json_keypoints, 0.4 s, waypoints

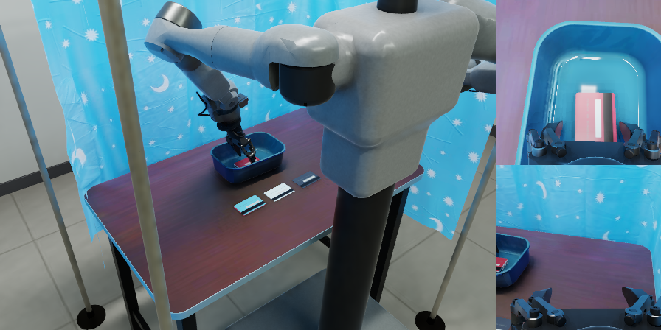R 297 -333 221, 79 22 -58, 27 -96 0, 89. L 479 9 31, 2 -35 -94, -100 -6 0, 76. Camera -535 718 865, 67 -47 -57, -58 -82 0
{"right": {"points": [202.6, -359.2, 290.4, 282.0, -280.1, 220.9, 311.6, -385.5, 220.9]}, "left": {"points": [476.7, 50.4, 143.5, 430.7, 6.2, 31.1, 526.6, 11.7, 30.7]}}

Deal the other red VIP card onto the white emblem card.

{"left": {"points": [475.7, 49.5, 141.8, 429.9, 5.9, 29.1, 525.8, 11.5, 28.9]}}
